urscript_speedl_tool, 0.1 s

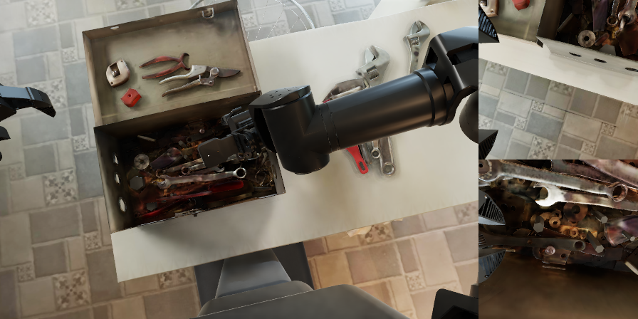R -27 700 181, -34 91 26, -37 -38 85, 28. L -431 552 153, 0 100 1, -88 0 -47, 93. Camera 772, 0 99 14, 100 0 0

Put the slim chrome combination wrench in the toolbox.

speedl(in_tool([-0.002, 0.016, -0.233, 0.49, -0.29, -0.72]), a=5) # right
rq_move(178) # right
speedl(in_tool([0.000, 0.000, 0.000, 0.00, 0.00, 0.00]), a=5) # left
rq_move(5) # left
